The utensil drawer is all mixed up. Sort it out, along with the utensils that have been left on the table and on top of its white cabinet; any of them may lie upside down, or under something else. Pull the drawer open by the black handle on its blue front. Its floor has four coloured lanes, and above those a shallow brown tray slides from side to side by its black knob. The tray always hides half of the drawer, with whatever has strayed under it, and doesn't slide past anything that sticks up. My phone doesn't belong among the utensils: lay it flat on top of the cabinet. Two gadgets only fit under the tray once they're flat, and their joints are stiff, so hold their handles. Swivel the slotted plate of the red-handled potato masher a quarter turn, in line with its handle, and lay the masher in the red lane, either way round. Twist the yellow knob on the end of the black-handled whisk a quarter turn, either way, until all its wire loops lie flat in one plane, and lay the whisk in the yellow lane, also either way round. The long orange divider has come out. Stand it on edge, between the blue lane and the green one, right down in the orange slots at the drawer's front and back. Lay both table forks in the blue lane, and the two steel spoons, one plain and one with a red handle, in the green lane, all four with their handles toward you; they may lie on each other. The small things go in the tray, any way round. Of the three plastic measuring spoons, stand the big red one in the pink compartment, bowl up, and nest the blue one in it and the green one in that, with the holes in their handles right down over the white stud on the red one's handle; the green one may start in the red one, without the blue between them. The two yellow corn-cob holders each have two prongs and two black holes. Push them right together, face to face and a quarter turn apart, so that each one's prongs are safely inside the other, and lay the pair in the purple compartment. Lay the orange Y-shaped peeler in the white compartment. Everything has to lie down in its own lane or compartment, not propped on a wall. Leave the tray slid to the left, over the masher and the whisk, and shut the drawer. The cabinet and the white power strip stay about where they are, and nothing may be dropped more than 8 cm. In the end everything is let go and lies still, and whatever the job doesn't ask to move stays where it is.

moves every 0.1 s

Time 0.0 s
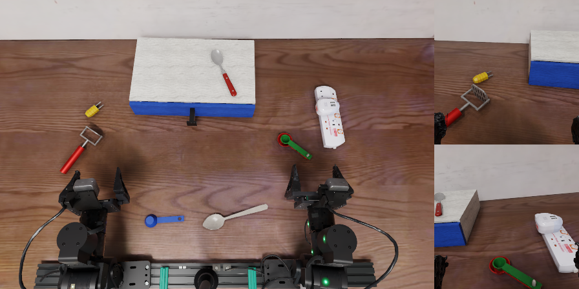C572 R560674294502508600600503498093 L428679292490517598599501510092

L505511503493500500460
L510521506486500501460
L516518511485500501469
L516502515490498500486
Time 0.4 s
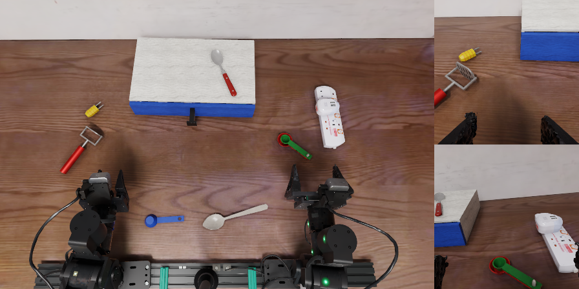C572 R560674294502508600600503498093 L433688294494534594600504505044

L518485522494497499493
L520479527496496498500
L527480532495496496500
L532481536494497495500
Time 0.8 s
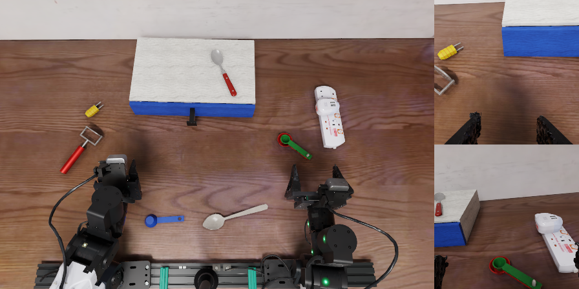C572 R560674294502508600600503498093 L442687302496546589600505502040

L538482541493497494500
L543482546492498493500
L549488548488499493500
L553489549487500493500
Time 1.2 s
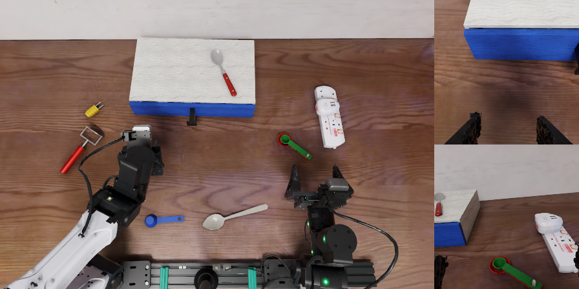C572 R560674294502508600600503498093 L456687316497561579600504501040

L556492549486501493500
L558495548484502492500
L555496543484502493500
L553498539484502493500
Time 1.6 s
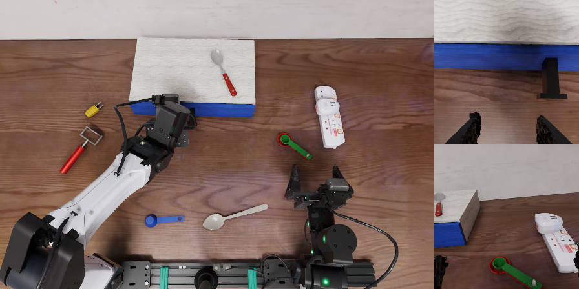C572 R560674294502508600600503498093 L471689330498578562600503500040

L543498528486502495500
L535498519487502496500
L524496510490501497500
L518495507494501497500
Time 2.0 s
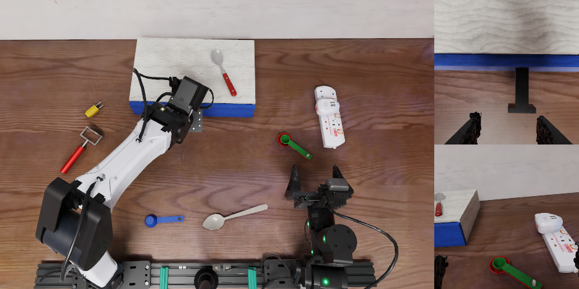C572 R560674294502508600600503498093 L479691335499587549600502498040

L513495504498500497500
L510496504
L509496503
L508496504
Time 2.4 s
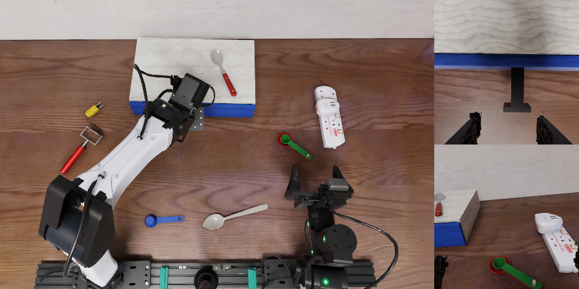C572 R560674294502509600600503498093 L480690335500588547600501498040

L508496504
L506498503
L504499501
L502500501
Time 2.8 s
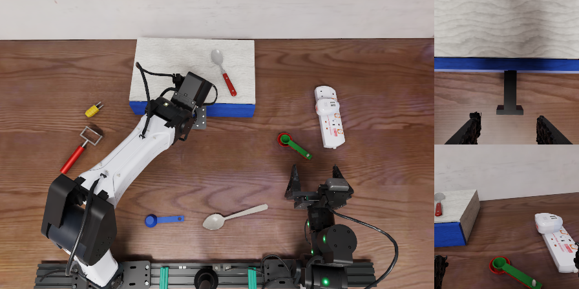C572 R560674294502509600600503498093 L482689336501588547600500498040

hold
hold
hold
L498514502498500501500
L496529504496500503500
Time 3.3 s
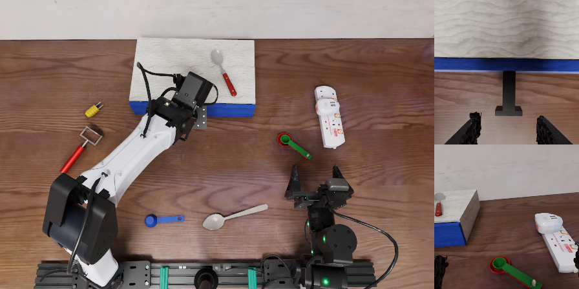C572 R560674294502509600600503498093 L482691336501589546600500498040

L496537511497500502500
L496537515
L498528515501501500500
L495521514
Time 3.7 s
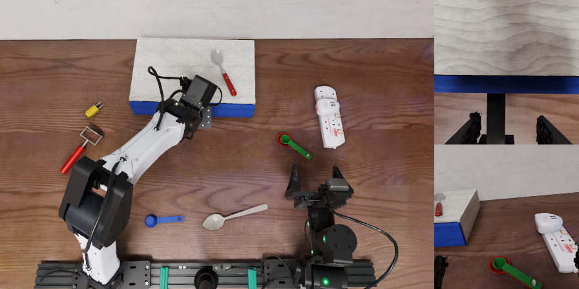C572 R560674294502509600600503498093 L485701340502589546600499498040

L493514510501500501500
L492510507
L492505505
L492502504
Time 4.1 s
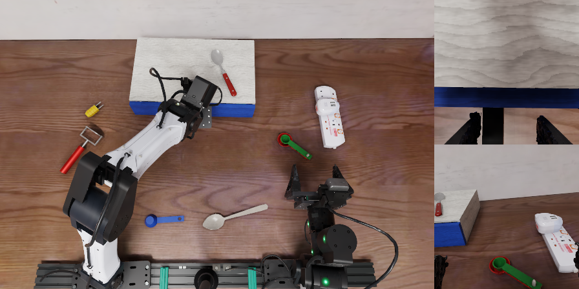C572 R560674294502509600600503498093 L485704342502589546600499498040

L492501505
L492501504
L492501505
L493501504
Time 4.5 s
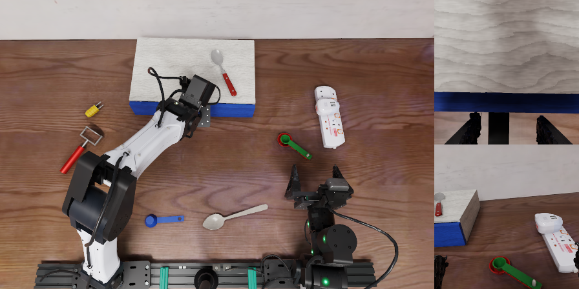C572 R560674294502509600600503498093 L484704343502588547600499498040

L496502501
L498502500
hold
L499502499
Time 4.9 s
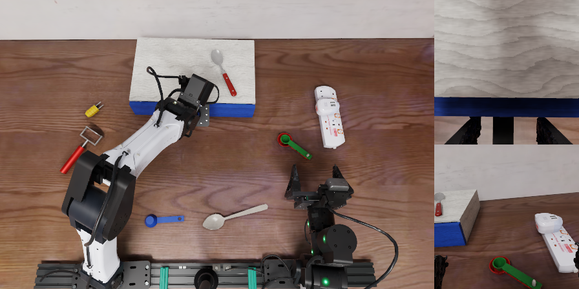C572 R560674294502509600600503498093 L483704343501588547600500497040

L499502499
L499502499
L499501499
hold
hold
L499501499
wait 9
L499501499501500500460
L499500499501500500460
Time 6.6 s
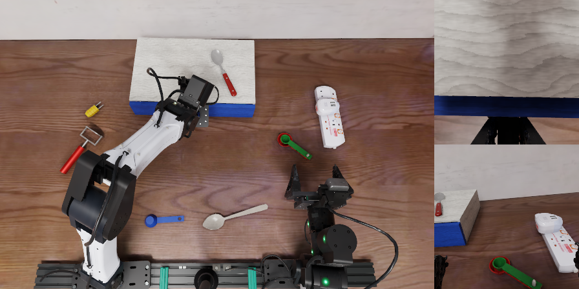C572 R560674294502509600600503498093 L483704343500588547600501498015

L501499500500500499486
L503499499500501498487
L503499500500501498486
L503499499500501498486
L503499499
L503499498
L502500494
L502500489499502499490
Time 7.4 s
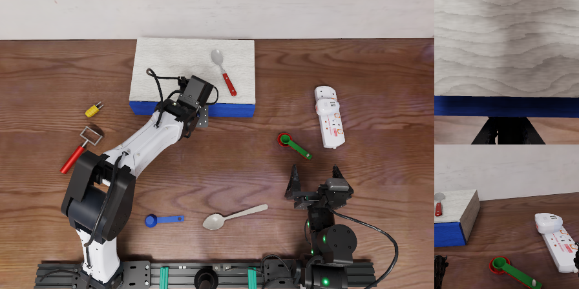C572 R560674294502509600600503498093 L483704343501588548600501498014

L502501476
L501501464497502500490
L499501449496502501490
L500501441497503501490
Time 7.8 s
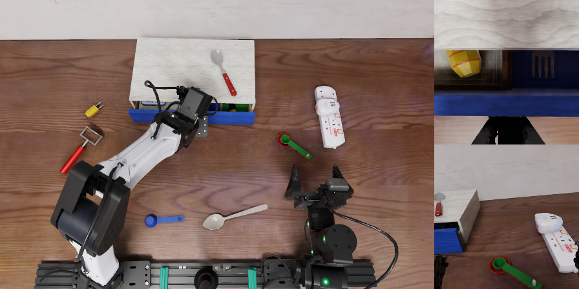C572 R560674294502509600600503498093 L482704335502587549600500497014

L501501433497503500490
L501501430498503500490
L502501429498504500490
L503501429498504500490
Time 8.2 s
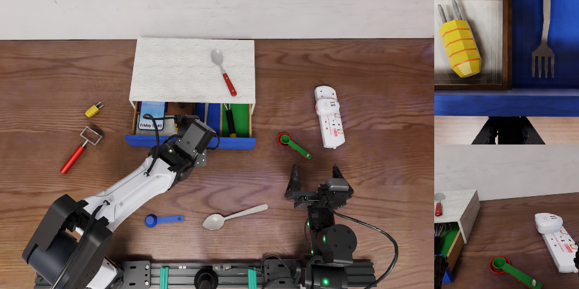C572 R560674294502509600600503498093 L482704316502587549600500497014

L503501434498504500490
L503501438499503499490
L503501446499502499490
L502501452
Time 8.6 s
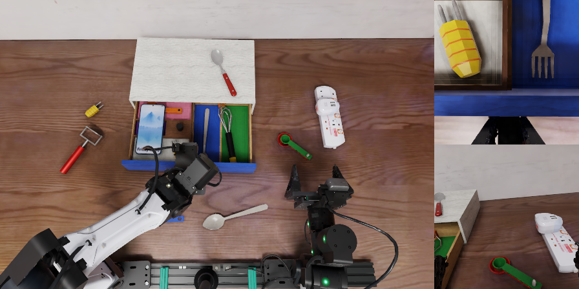C572 R560674294502509600600503498093 L481704296502587549600500497014

L501501463498500500490
L501501470
L501501478498499499490
L501501483
